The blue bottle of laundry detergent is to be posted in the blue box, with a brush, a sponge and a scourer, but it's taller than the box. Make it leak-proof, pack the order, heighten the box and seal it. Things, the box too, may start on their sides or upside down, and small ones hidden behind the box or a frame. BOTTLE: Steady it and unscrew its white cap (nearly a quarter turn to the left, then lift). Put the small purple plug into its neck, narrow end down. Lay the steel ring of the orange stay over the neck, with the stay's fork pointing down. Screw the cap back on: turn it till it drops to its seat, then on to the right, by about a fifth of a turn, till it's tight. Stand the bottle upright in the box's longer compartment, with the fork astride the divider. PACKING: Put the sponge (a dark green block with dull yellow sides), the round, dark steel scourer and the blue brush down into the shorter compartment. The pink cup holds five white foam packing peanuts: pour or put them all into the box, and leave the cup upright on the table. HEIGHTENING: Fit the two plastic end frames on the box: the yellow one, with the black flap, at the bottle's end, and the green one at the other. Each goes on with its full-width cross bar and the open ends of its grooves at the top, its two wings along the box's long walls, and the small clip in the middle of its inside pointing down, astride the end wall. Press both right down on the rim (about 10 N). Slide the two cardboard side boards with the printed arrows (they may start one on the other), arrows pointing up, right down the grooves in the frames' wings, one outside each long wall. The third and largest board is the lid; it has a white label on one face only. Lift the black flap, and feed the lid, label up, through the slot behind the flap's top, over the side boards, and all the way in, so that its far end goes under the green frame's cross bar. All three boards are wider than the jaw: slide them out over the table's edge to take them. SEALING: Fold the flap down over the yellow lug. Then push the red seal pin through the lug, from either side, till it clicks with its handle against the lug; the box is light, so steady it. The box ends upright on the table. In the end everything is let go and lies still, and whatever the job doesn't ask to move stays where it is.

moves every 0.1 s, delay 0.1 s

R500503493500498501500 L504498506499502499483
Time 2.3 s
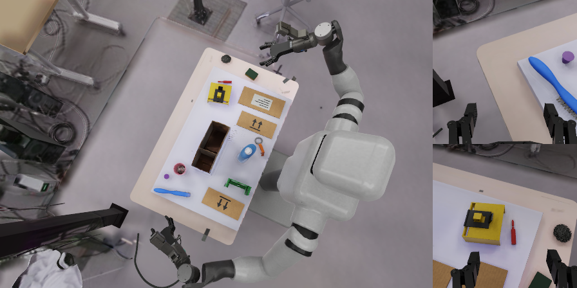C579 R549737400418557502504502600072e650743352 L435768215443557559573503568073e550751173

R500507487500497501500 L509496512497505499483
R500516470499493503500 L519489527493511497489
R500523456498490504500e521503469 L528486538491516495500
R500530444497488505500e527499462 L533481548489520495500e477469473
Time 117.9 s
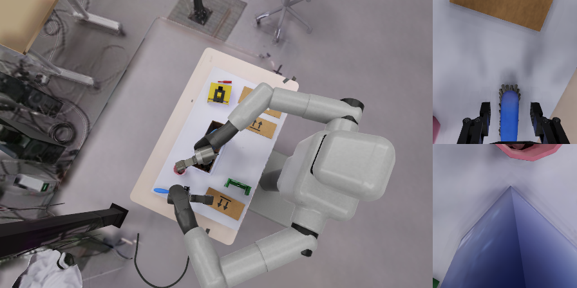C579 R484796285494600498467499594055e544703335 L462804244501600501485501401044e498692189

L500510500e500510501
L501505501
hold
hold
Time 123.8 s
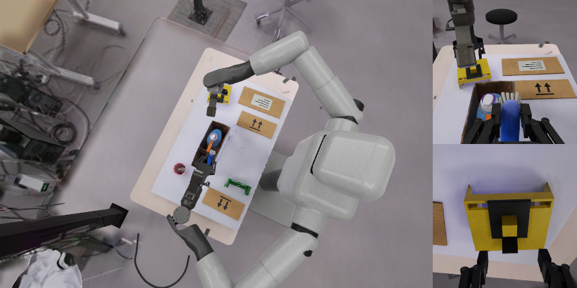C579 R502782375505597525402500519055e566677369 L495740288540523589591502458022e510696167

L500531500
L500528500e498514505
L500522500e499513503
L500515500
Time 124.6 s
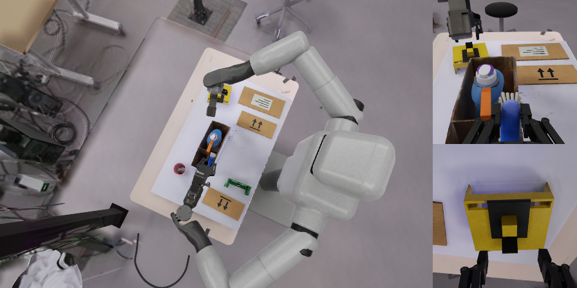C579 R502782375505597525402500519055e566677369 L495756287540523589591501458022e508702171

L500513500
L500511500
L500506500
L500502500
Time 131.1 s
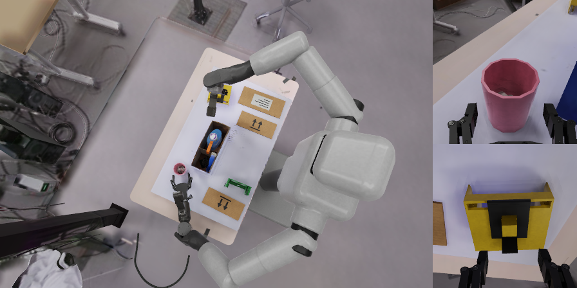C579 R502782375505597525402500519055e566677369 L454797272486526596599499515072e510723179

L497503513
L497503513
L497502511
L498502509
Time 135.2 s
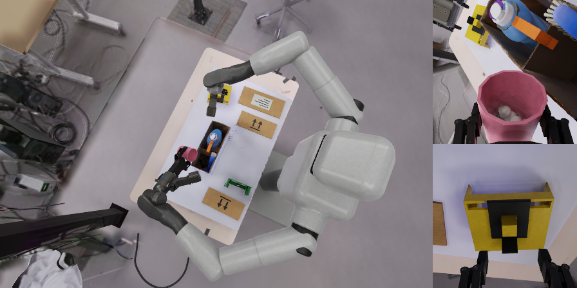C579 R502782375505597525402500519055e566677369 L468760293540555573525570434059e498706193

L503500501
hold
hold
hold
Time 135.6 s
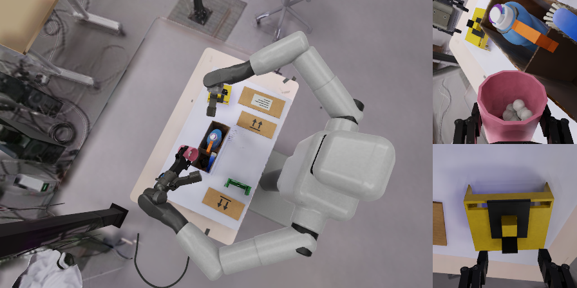C579 R502782375505597525402500519055e566677369 L469760293541554573525571434059e498707192

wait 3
L500499500502500504490
L501499499503500508490
L505497498507500515490
L507495498511500522490
L511493496514500526490
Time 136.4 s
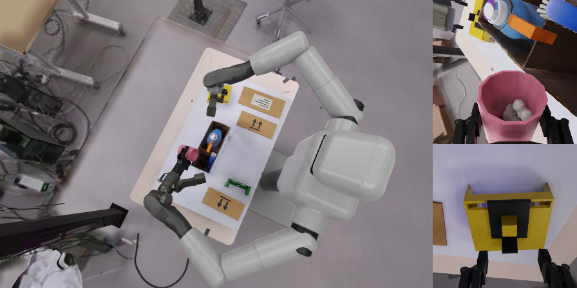C579 R502782375505597525402500519055e566677369 L469759293528555578507580441059e502708183

L512493496514501528490
L514494496514501528490
L514494496514501528490e528511467
L515496495514501528490e528508471
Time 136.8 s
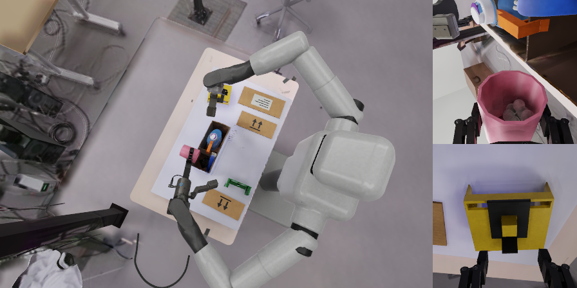C579 R502782375505597525402500519055e566677369 L472756292506546589469585458059e512711169

L514496495514500528490
L514498495513500528490
L514499495513500528490
L513502495513500527490
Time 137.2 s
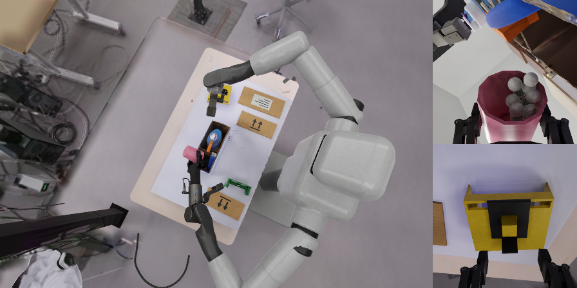C579 R502782375505597525402500519055e566677369 L476753290489524596433570475059e520713160

L513505495512501525490
L510505496509501520490
L507506497507500516490
L504504499505500510490
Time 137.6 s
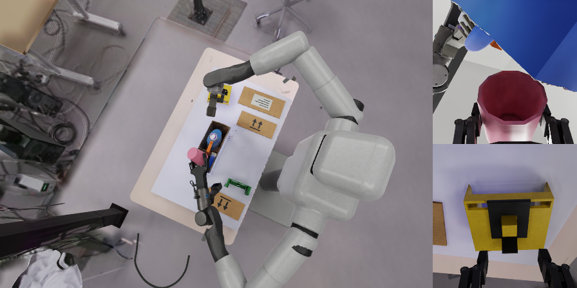C579 R502782375505597525402500519055e566677369 L479753288485505599413547484059e523715159

L504504499503500505490
L501501500502499503490
L501502500
L501502501
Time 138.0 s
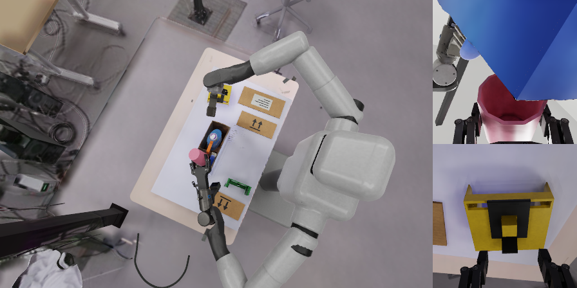C579 R502782375505597525402500519055e566677369 L480754288485502599411543485059e524716159

hold
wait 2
L499501501498500496490
L498500501497500493490
L495495502494500485490
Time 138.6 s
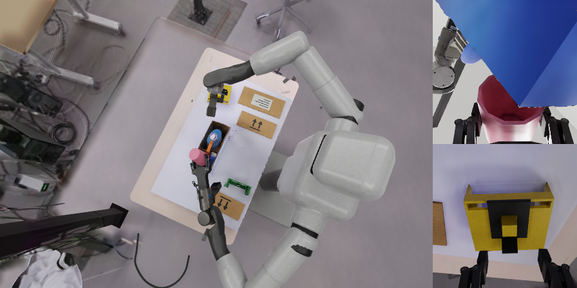C579 R502782375505597525402500519055e566677369 L480755289485505599414548484059e523715159

L492494502490500479490
L491489503489501476490
L490489504488500474490
L489489505488500473490
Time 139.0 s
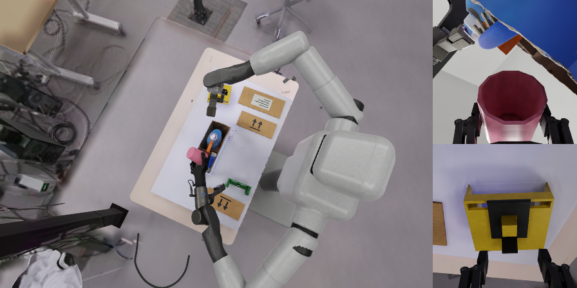C579 R502782375505597525402500519055e566677369 L478755289491527596437573473059e521713160

L489490505488500473490
L487493505488500474490
L486495506488500474490
L486498504491497473490
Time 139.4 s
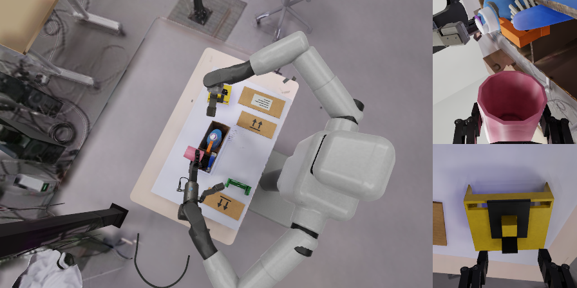C579 R502782375505597525402500519055e566677369 L474754291507546589472586458059e515713166

L486500501493495473490e486505520
L485504492498489474490e497504506
L484501488504483475490
L483507481503481474490
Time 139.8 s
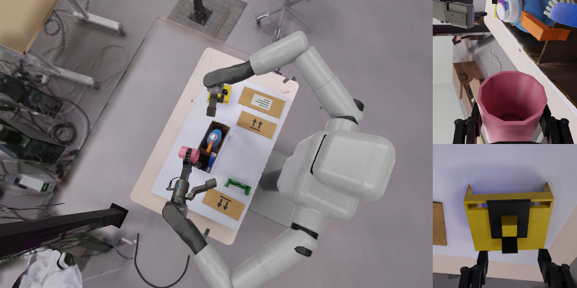C579 R502782375505597525402500519055e566677369 L469753289512543590514589456059e512714170

L483509480503482474490
L480508479503482475490
L477508477503482474490
L476509478503482474490
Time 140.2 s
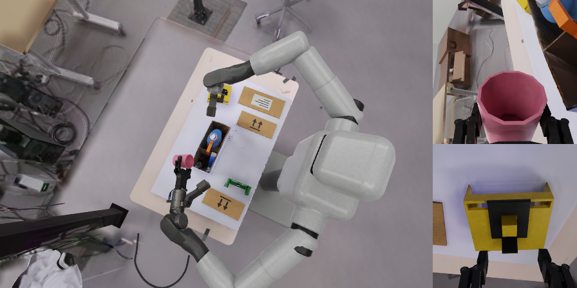C579 R502782375505597525402500519055e566677369 L461755282503535594557577470059e515714166

L475510478503483475490
L481517483504484475490
L484523488504485476490
L492533495504487475490
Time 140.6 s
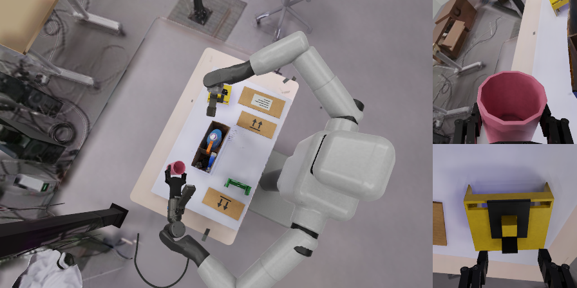C579 R502782375505597525402500519055e566677369 L453761275492530595585551491059e516716165

L496538501505488474490
L501545505505490474490e503528513
L503548507505490474490e504532516
L503541508505491479490
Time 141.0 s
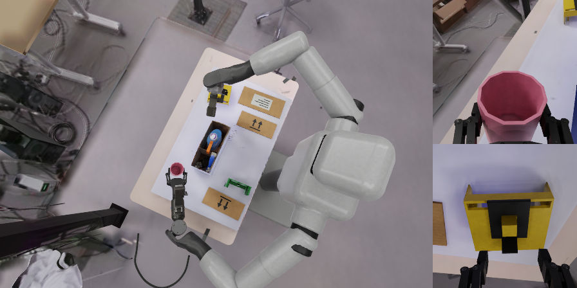C579 R502782375505597525402500519055e566677369 L452777277487527596598516509059e517723169

L502535506503494484490
L500531503502496490490
L500530501501498496490
L500527500
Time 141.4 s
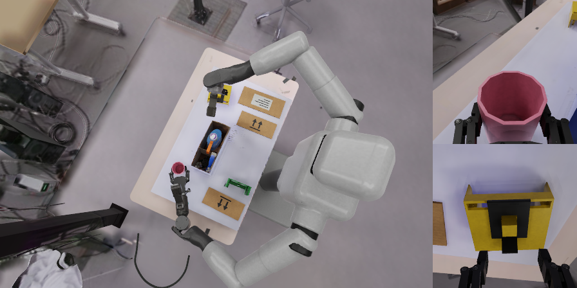C579 R502782375505597525402500519055e566677369 L452791278486526596599501515059e518731175

L500525500
L500518500
L500512500
L499505500
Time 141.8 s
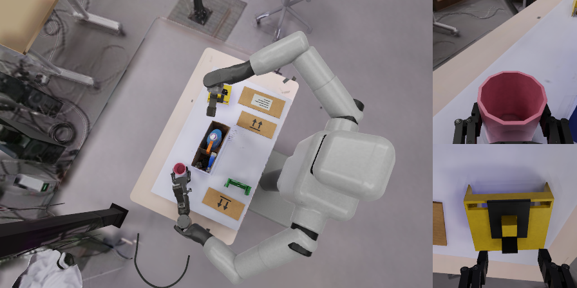C579 R502782375505597525402500519055e566677369 L452798278485526596599500515059e518735180

hold
hold
hold
L500500500500500500514
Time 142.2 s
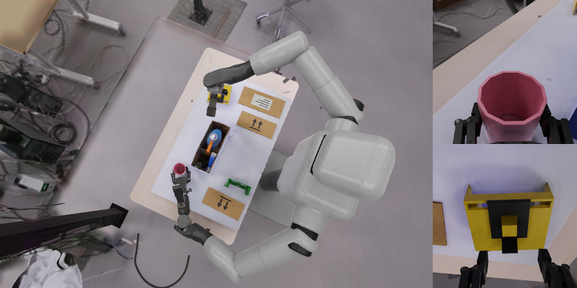C579 R502782375505597525402500519055e566677369 L452798278485525596599500515059e518736180

L500500500500500500513
L500500500500500500512
hold
hold
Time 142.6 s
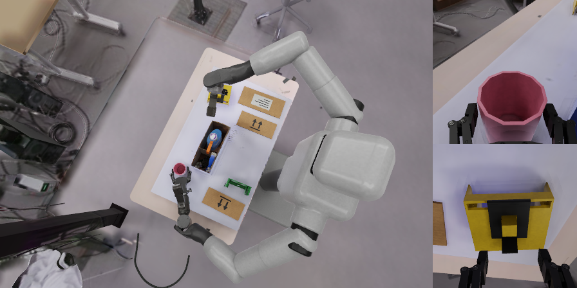C579 R502782375505597525402500519055e566678369 L452798278485525596599500515072e518736180

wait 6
R501506502500500500494
R501513503500500500494
R502519505500500500489
R502522506499500500492e502522506
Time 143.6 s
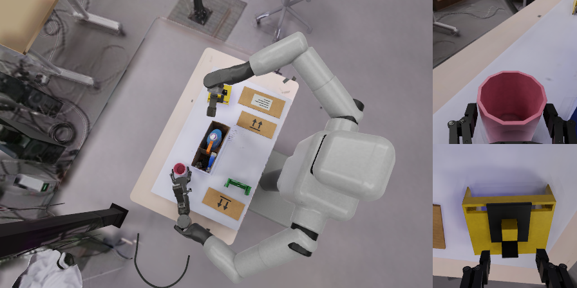C579 R502786376505597525402500519047e566680369 L452798278485526596599500515072e518736180

R502519506e503522507
R502516503
R500513502
R500513503
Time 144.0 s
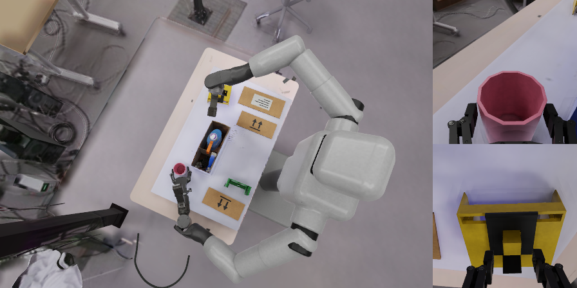C579 R503793379505597524402500519042e566686371 L452798278485526596599500515072e518736180

R500511502
R500509502
R499505501
R499502500e501506501
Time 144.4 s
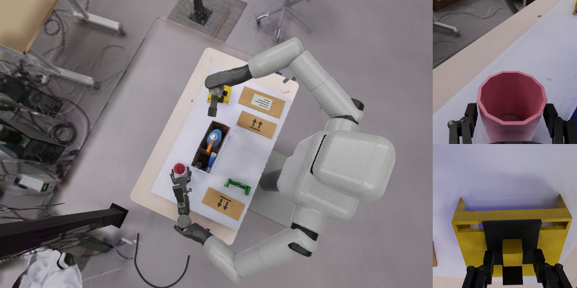C579 R503796379505597524402500519042e566689371 L452798278485526596599500515072e518736180

Re502505502
hold
hold
hold
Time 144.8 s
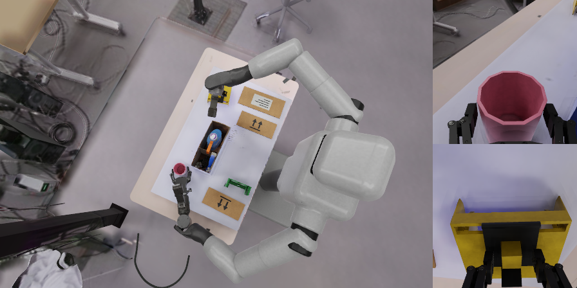C579 R503796379504597524402500519042e566690371 L452798278485526596599500515072e518736180

hold
R500500501500500500460
R500500500500500500460
R500500500500500500472
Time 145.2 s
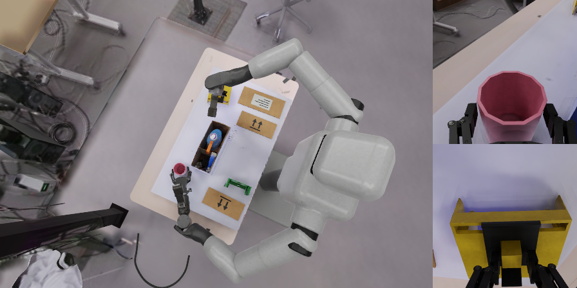C579 R503796379505597524402500519020e566690371 L452798278485526596599500515072e518736180

R500500500500500500481
R500500500500500500481
R500500500500500500481
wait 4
R500493500 L502498493
R500486500 L503496485
R498470498499500501490 L504493471
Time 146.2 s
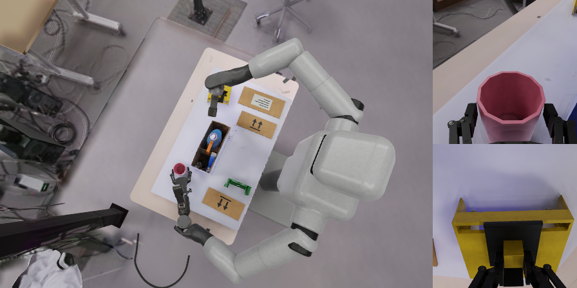C579 R503794379505597524402500519020e568688372 L453798276486525596599500515072e519734178

R498459496498500501490 L506489463
R495459489492501504490 L506484467500501500500
R494465482487502506490 L508480476500502501500
R495461474479503508490 L511464481501504503500
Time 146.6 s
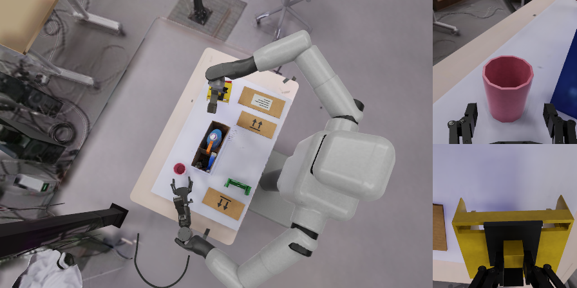C579 R503780375502599514402499522020e574682375 L455791264487525596599501514072e521727168

R493454467473504510490 L514453481501505503500
R492450466472505511490 L515445481502506504500
R492450464472505511490 L517444481502507504500e514469474
R494454464471504511490 L513454484501505504500e513475480
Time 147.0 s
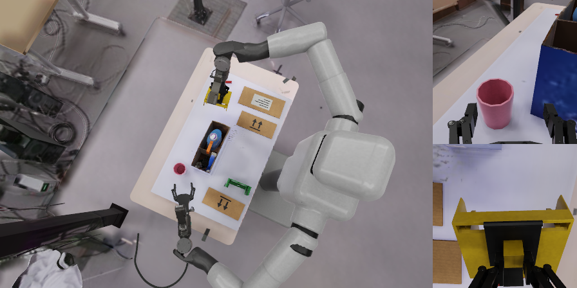C579 R501762361488596474405496530020e586681381 L462771256494522597600505505072e525717158

R497458466470504511490 L510463487501504503500
R502468469470504510490 L508476492501503502500
R505475470471503510490 L504485495
R509484472471503511490 L503494498
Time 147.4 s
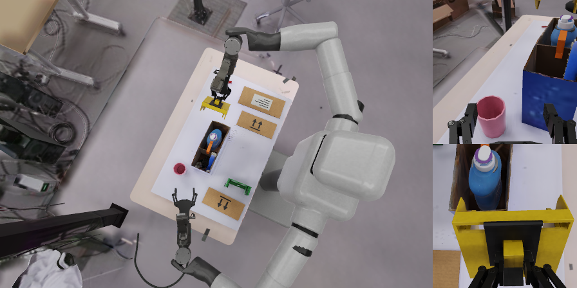C579 R501747348472573437407496537020e597687386 L464760253497521598600508502072e528710153

R512490474471502511490 L501498499
R513496478474502509490
R512498480476502507490
R509499484482501505490
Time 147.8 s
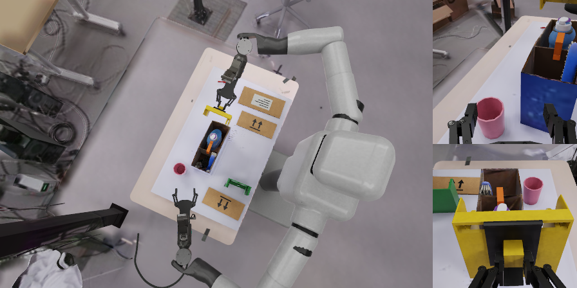C579 R505744338462539416409498541020e605695387 L465759252497521598600508502072e528709153

R507501488487501504490
R503505491492501504490
R502514494496500502490
R500514496
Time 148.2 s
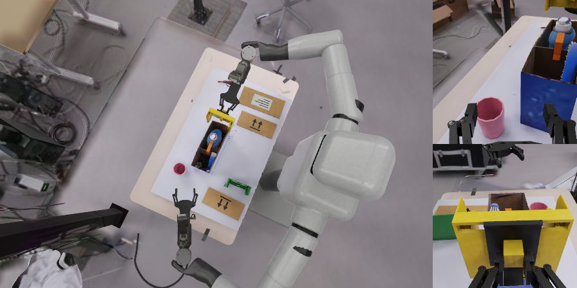C579 R507747335460526412409499542020e607699387 L465759252497521598600508502072e529709153

R499511498
R498505499
R499502499
hold
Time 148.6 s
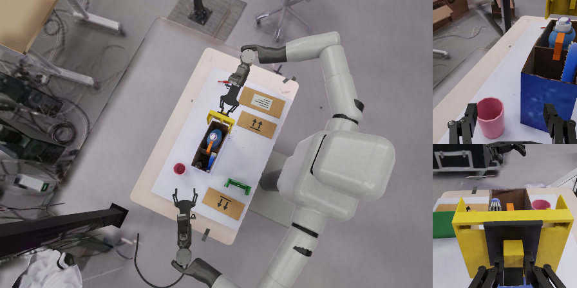C579 R507750335460526412409500542020e606701387 L465759252497521598600508502072e529709153

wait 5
R499503501
R499506502
R500510502
R501511501
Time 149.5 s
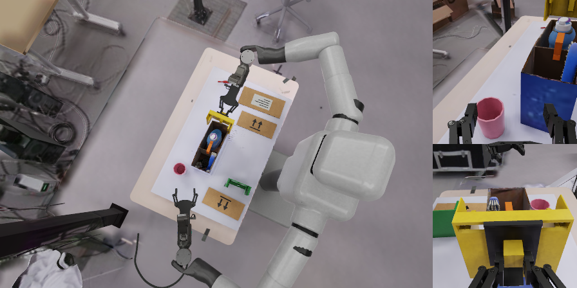C579 R507752335459526412409499542020e605701387 L465759252497521598600508502072e529709153

R501509500
R500507498
R499507497
R499505498
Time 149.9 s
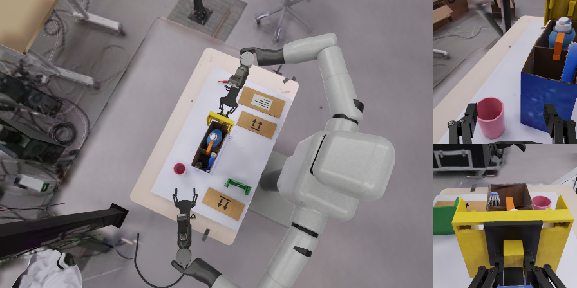C579 R507755334460525412409499541020e604703387 L465759252497521598600508502072e529709153

R499506500
R499508500
R499510500
R500507500
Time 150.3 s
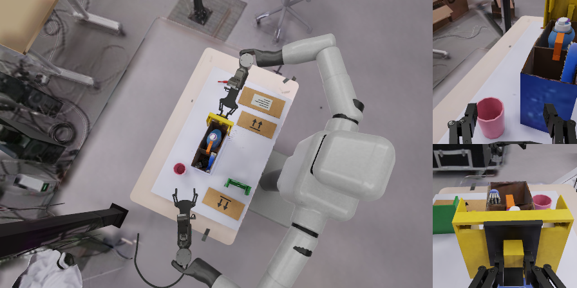C579 R507757334460526412409500542020e603703386 L465759252497521598600508502072e529709153

R500506501
R500506501
R500506501
R500505500
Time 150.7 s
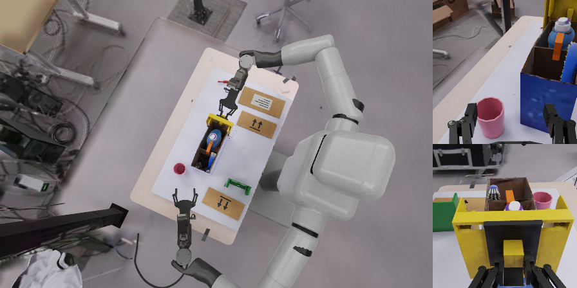C579 R507759334460526412409499542020e602704386 L465759252497521598600508502072e529709153

R500505501
R500504501
R500505501
R500505501
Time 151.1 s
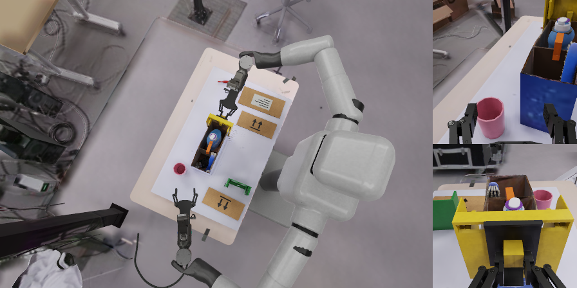C579 R506760334460526412409499542020e602705386 L465759252497521598600508502072e529709153

R501505501
R501505501
R500505501
R500506501
